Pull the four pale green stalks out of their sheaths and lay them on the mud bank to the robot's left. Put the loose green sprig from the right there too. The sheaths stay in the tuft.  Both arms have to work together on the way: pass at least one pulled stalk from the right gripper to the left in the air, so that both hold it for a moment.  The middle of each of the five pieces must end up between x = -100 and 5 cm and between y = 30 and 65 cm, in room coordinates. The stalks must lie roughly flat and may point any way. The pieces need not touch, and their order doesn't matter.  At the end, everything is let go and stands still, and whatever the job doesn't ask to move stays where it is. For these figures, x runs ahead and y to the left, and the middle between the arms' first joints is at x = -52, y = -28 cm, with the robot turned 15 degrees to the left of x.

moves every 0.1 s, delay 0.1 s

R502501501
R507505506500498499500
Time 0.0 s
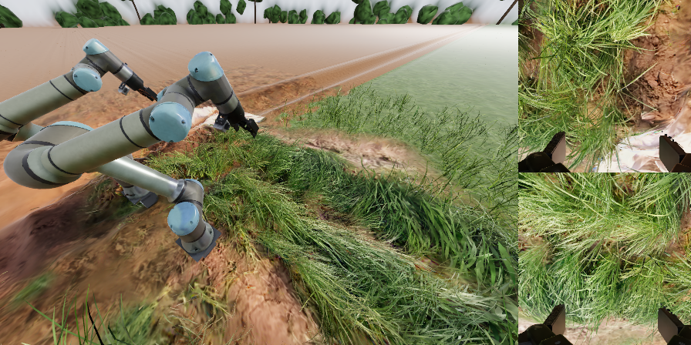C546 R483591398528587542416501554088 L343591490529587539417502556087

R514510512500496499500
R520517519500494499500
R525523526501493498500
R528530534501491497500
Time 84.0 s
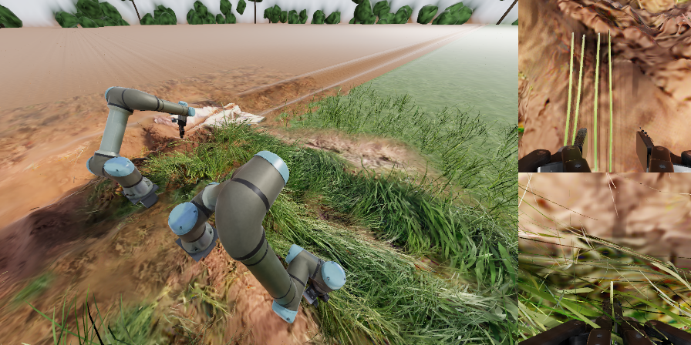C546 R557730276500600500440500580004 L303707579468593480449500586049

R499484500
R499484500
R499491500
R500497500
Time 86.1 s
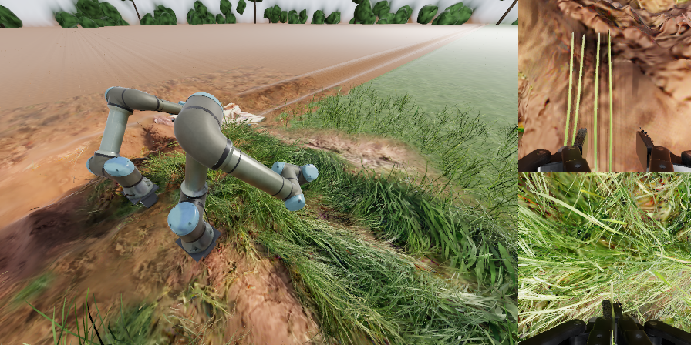C546 R522687399464584540427448544004 L303707579468593480449500586049

R414458575506492514497
R416461558504493513497
R407458553503493514497
R380446561503491518497
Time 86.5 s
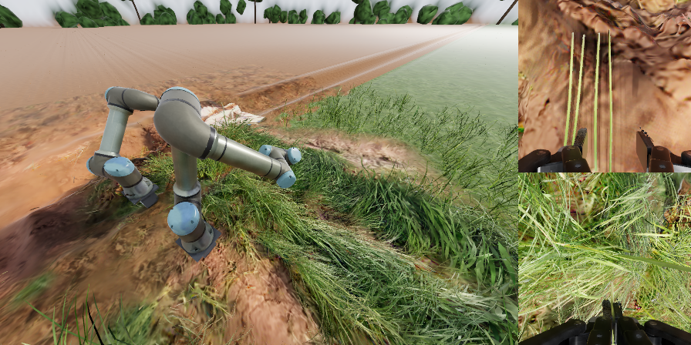C546 R490671425446573541434433533004 L303707579468593480449500586049

R401456540502493515497
R425467525500495512497
R453480513500497507497
R480491505500499503497
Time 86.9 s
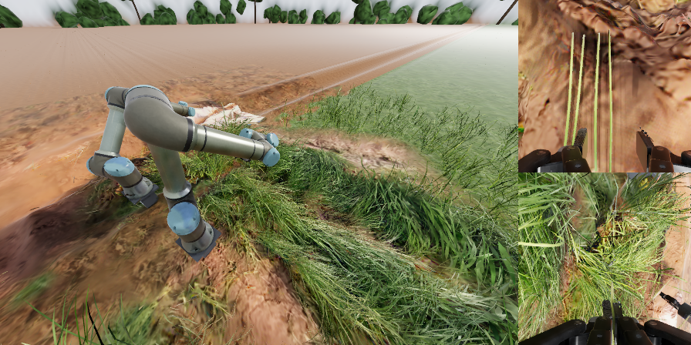C546 R455656440430561537445421526004 L303707579468593480449500586049

R495498501
hold
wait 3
L507499500500499500500
L526495498501498498500
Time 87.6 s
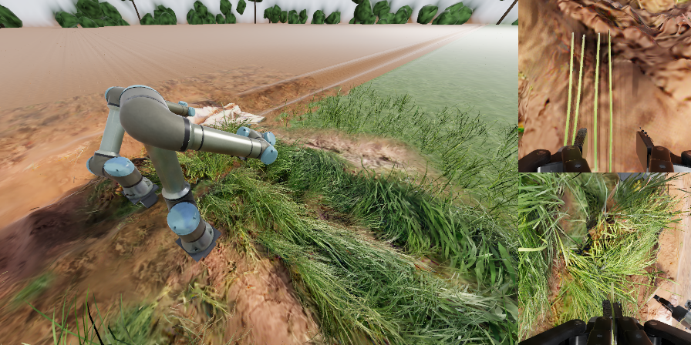C546 R452655441429560537446420526004 L303707579468593480449500586049

L556491494502496495500
L585485486503494492500
L609479477503492490500
L627473466502491488500
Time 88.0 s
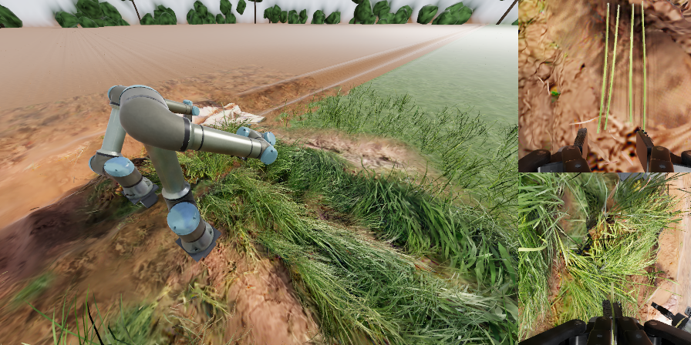C546 R452655441429560537446420526004 L325703576475595481444502583049

L642467452500490487500
L593478465499493492500
L596474454497492492500
L611467437494491490500
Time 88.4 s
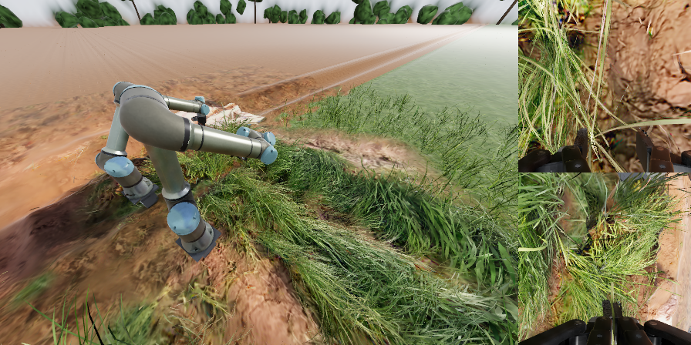C546 R452655441429560537446420526003 L368694562490597479436510576049

L597470444495493491500
L591468435493493492500
L599461416491492493500
L586465426492493494500
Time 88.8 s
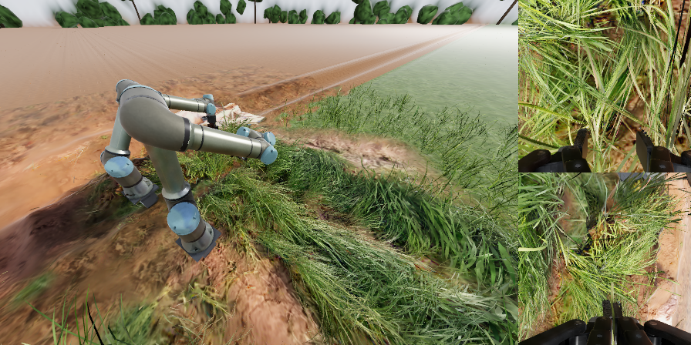C546 R452655441429560537446420526003 L404682539503596471430523568049

L575465422491494495500
L576460408488494495500
L565464419490495496500
L552465423489496498500
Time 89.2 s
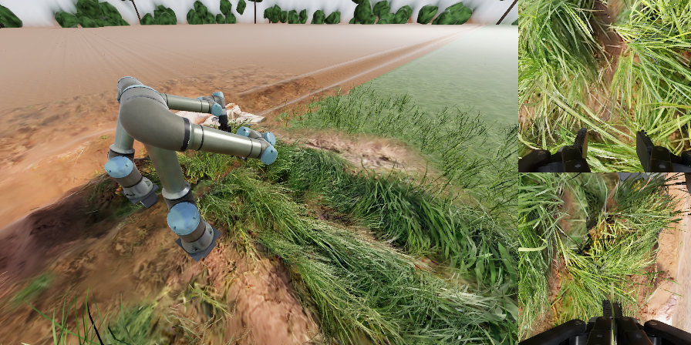C546 R452655441429560537446420526003 L432670510512591461427535559049

L549463416488496499500
L558452393485496499500
L541459411487496500500
L528469433490498501500
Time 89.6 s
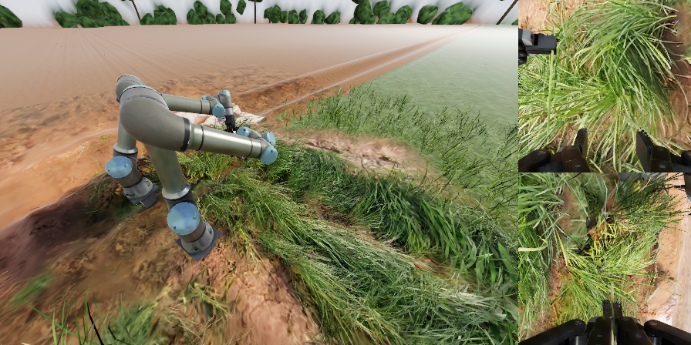C546 R452655441429560537446420526003 L453654475516583447425546548049

L515481458494499501500
L506492482
L501497495
hold
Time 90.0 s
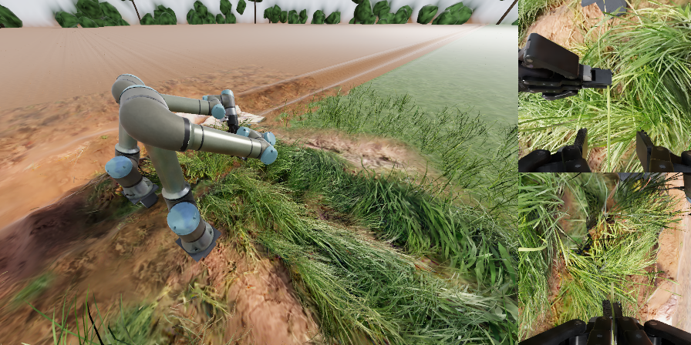C546 R452655441429560537446420526003 L459647460516579441424548543049

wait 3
L503509493
L507527479
L508534474
L505524483
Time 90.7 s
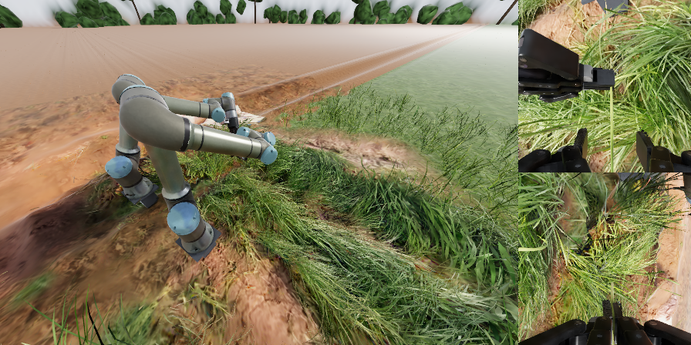C546 R452655441429560537446420526003 L460652456517579441424548543049

L502509495
L500502500
hold
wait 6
L500501500500500499460
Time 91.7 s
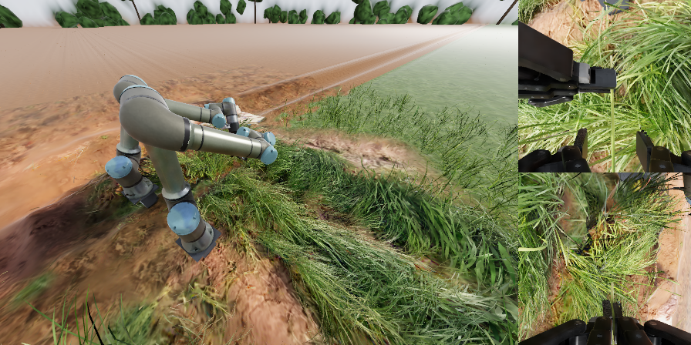C546 R452655441429560537446420526003 L461656453516579441424548543049

L500501500500500499460
L500501500500500500460
L500499500500500500467
L500499500500500500483
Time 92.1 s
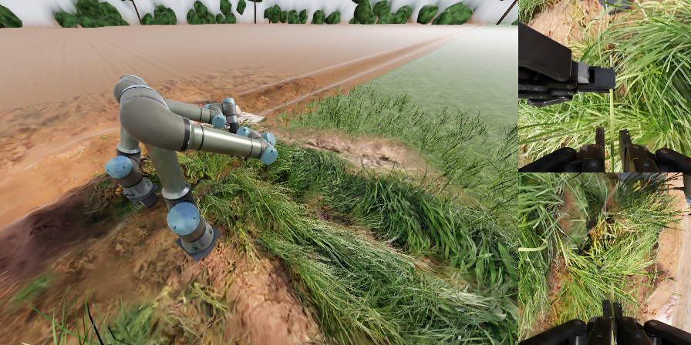C546 R452655441429560537446420526003 L461656453517579441424548543013

L500501500500500500490
L500500500500500500495
L500500500500500500495
R500500501500500500540 L500500500500500500495
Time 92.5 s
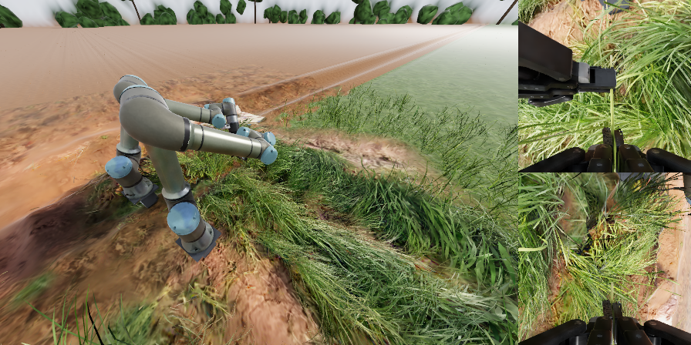C546 R452655441429560537446420526003 L461656453517579441424549543004

R500500501500500500540
R500500501500500500540
R500500500500500500540
R500500500500500500528
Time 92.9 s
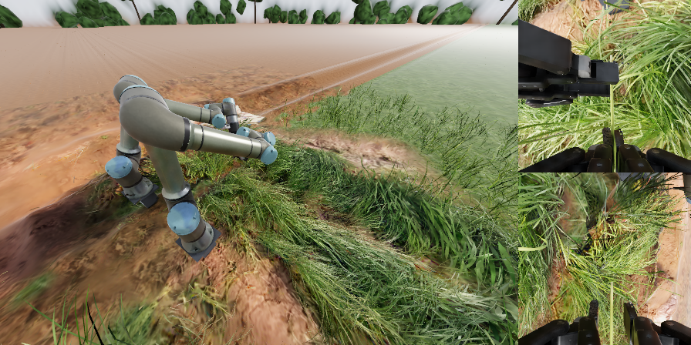C546 R452655441429560537446420526033 L461656453517579441424549543004

R500500500500500500516
hold
hold
hold
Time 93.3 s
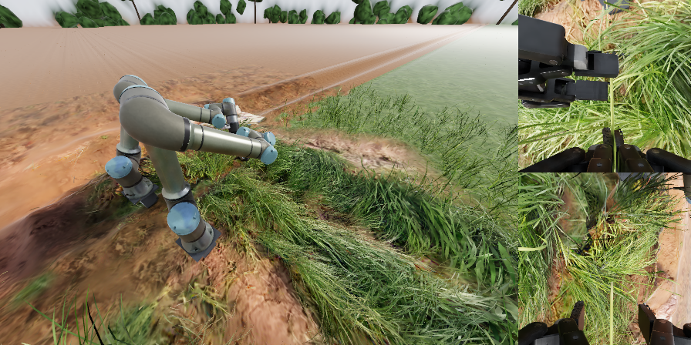C546 R452655441429560537446420526055 L461656453517579441424549543004

L498503507501500500495
L492509526504501500495
L482520554508501500495
L469529581512502500495
L452537603514503501495
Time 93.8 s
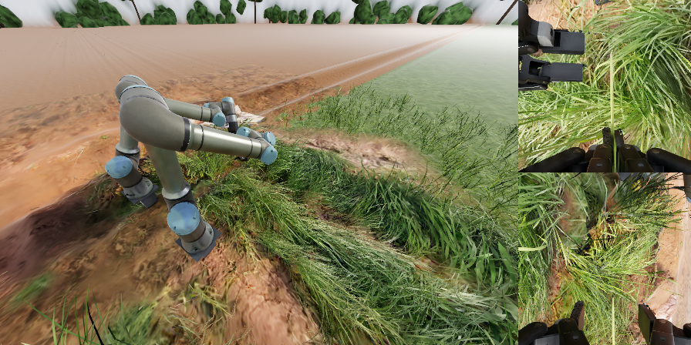C546 R452655441429560537446420526055 L457661466516583446424546547004

L434542621516505502495
L414546633517506505495
L440529585511504504495
L426529585510505506495
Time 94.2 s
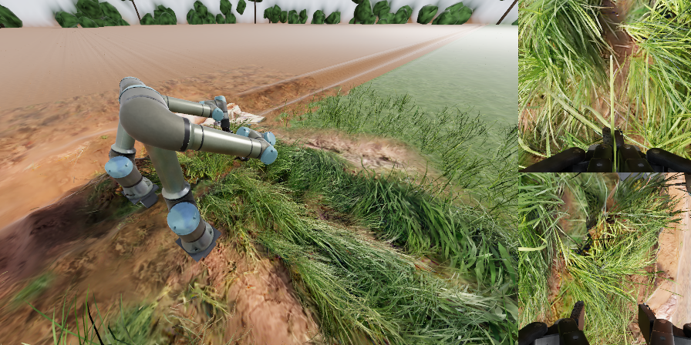C546 R452655441429560537446420526055 L432676509510592463426532559004

L401533597510508508495
L412529585508506507495
L404526575507507508495
L380527578506509511495
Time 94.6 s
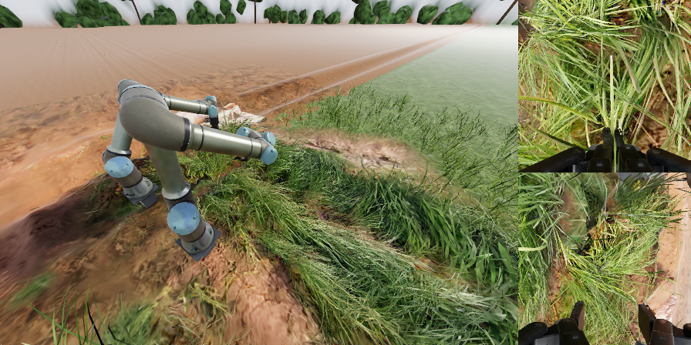C546 R452655441429560537446420526055 L402686539500596473429519568004

L395523567505508510495
L394520555502508510495
L376519551500509511495
L391517544500507510495
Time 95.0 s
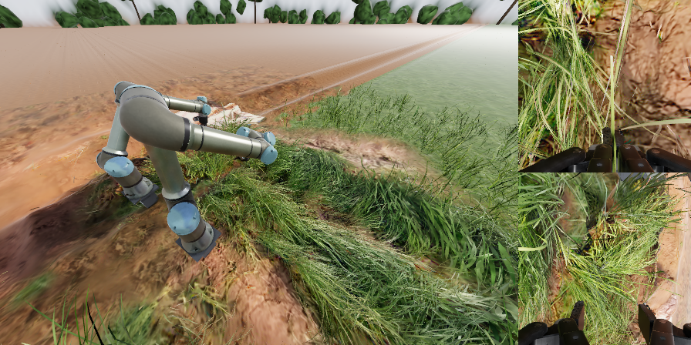C546 R452655441429560537446420526055 L362694563485597479435506576004

L398513531498507510495
L391513526497508510495
L362515527495509512495
L387511515494507510495
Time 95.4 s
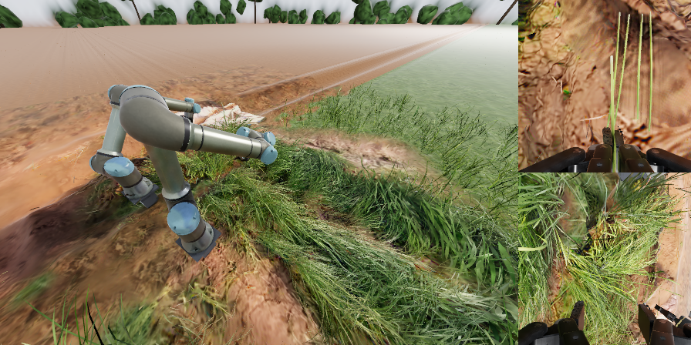C546 R452655441429560537446420526055 L317700577469593479443500582004

L416507508495505507495
L449504503496504504495
L478502501
L495501500
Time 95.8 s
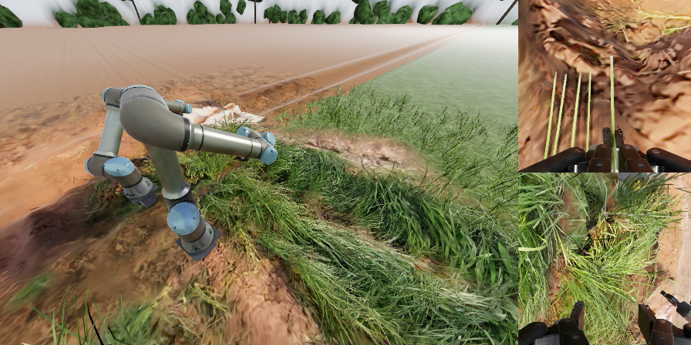C546 R452655441429560537446420526055 L289702580460588476449500586004

hold
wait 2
L500506501500500502495
L500512500499500503495
L501516500498500504496
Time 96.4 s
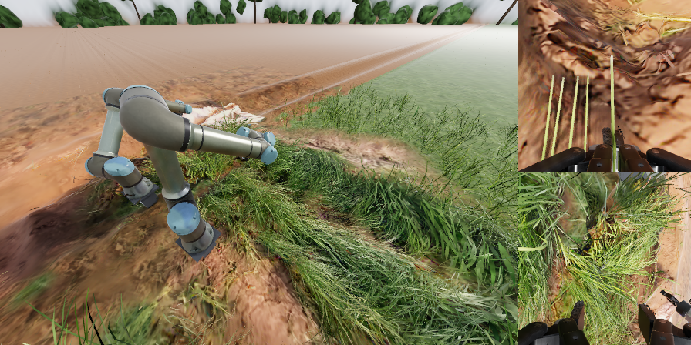C546 R452655441429560537446420526055 L288703580459588475449500586004

L501516500497500504496
L501516501497500504495
L500516500498500504495
L500513500
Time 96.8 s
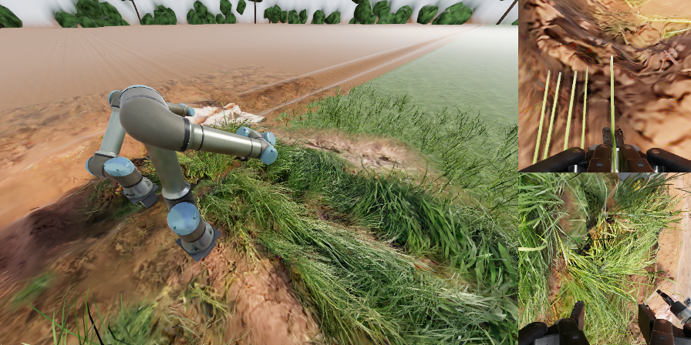C546 R452655441429560537446420526055 L288709580454585473449500586004

L501510500
L501506500500500500514
L501503500500500500512
L501501500500500500512
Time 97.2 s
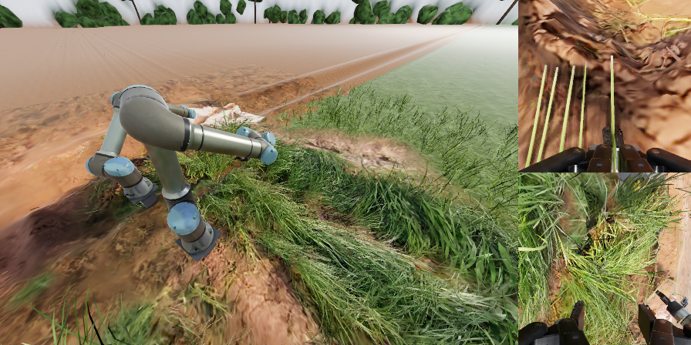C546 R452655441429560537446420526055 L288712580453584472449500586009

hold
L501495499
L501488500
L500488500
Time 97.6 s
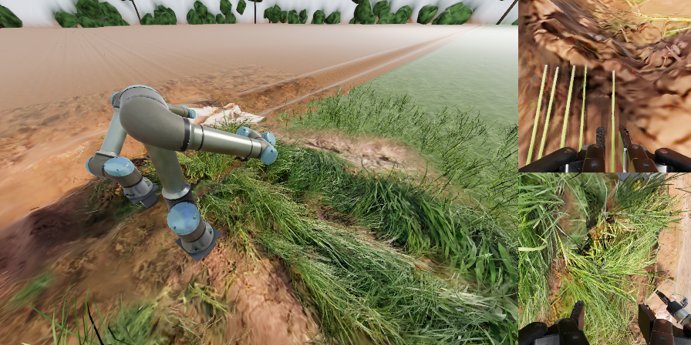C546 R452655441429560537446420526055 L288712579453584472449500586016

L500486501500500500534
L500485501500500500534
L501481501500500500533
L501481501501500500520
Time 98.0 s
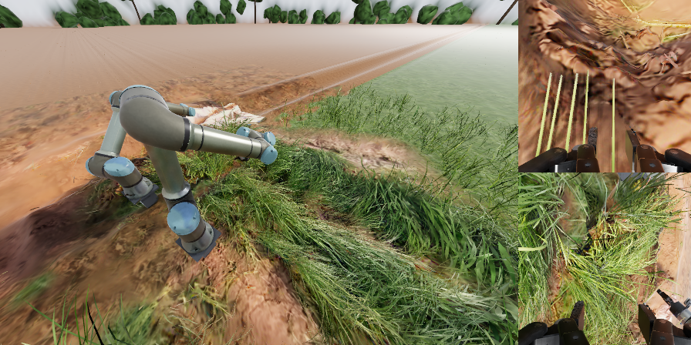C546 R452655441429560537446420526055 L288707579453583471449500586036

L500481501501500500507
L500481501
L500488501
L500493502
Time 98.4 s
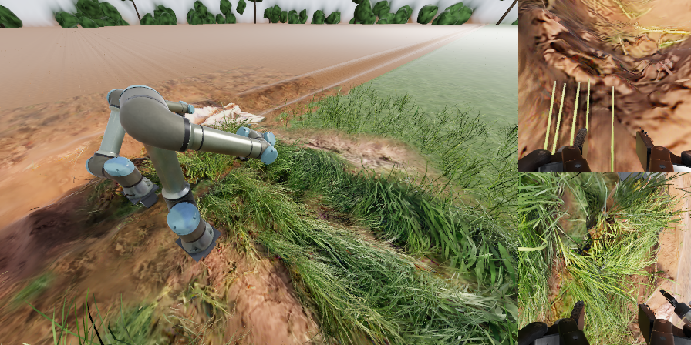C546 R452655441429560537446420526055 L288702579453584472449500586049

L500497501
L500498501
L500498500
hold
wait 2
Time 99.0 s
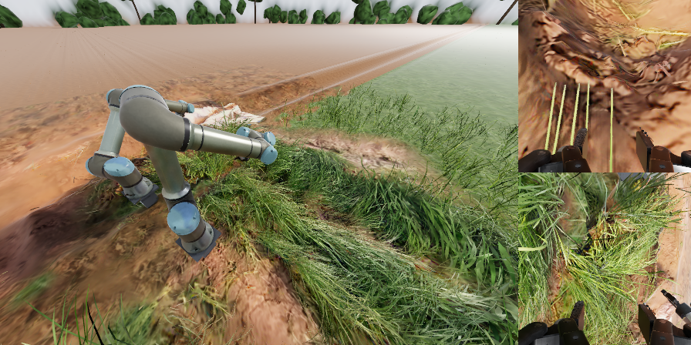C546 R452655441429560537446420526055 L288701580453584472449500586049

hold
hold
hold
hold
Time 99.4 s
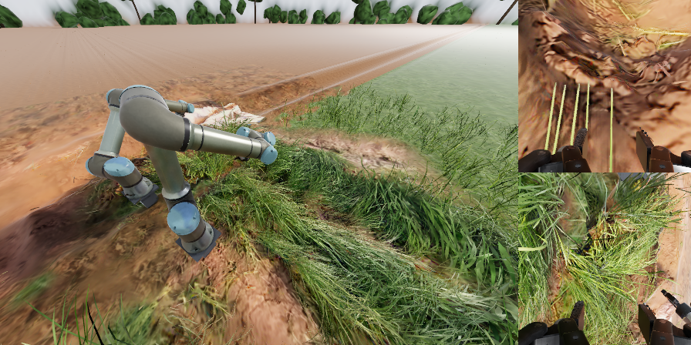C546 R452655441429560537446420526055 L288700580453584472449500586049

hold
hold
hold
hold
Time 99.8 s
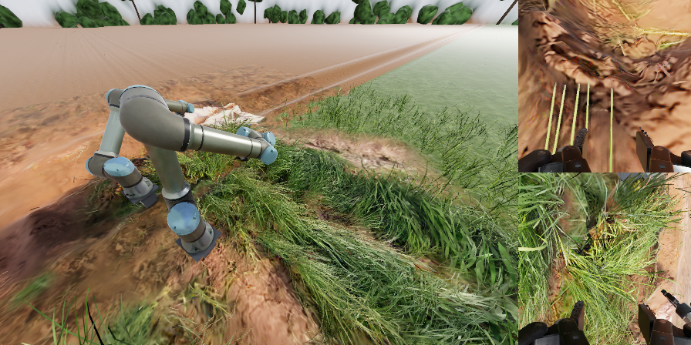C546 R452655441429560537446420526055 L288700580453584472449500586049

hold
hold
hold
hold
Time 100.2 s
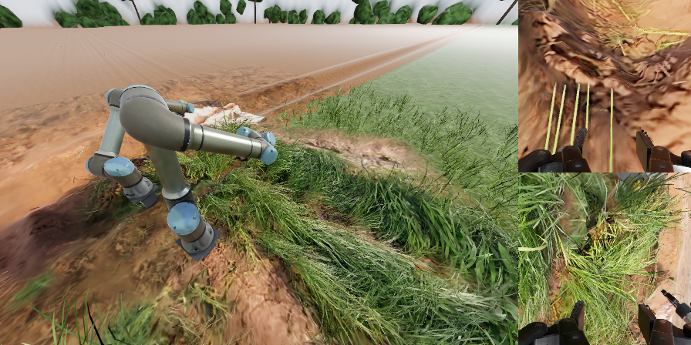C546 R452655441429560537446420526055 L288700580453584472449500586049

done
